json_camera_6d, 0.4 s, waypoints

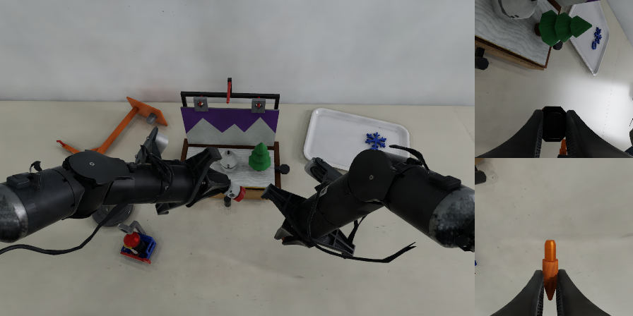R 83 133 513, -40 50 77, 80 59 3, 10. L -35 45 519, 69 6 72, 61 -59 -53, 18. Camera 628, 0 -58 -81
{"right": {"position": [0.083, 0.133, 0.513], "rotation": [0.439, -0.627, 0.643, 0.804, 0.594, 0.030], "gripper": 0.010}, "left": {"position": [-0.035, 0.045, 0.519], "rotation": [-0.396, -0.802, 0.447, 0.606, -0.595, -0.529], "gripper": 0.018}}

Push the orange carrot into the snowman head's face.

{"right": {"position": [0.034, 0.102, 0.489], "rotation": [0.278, -0.706, 0.651, 0.718, 0.603, 0.348], "gripper": 0.003}, "left": {"position": [-0.037, 0.042, 0.518], "rotation": [-0.392, -0.824, 0.408, 0.622, -0.565, -0.542], "gripper": 0.012}}
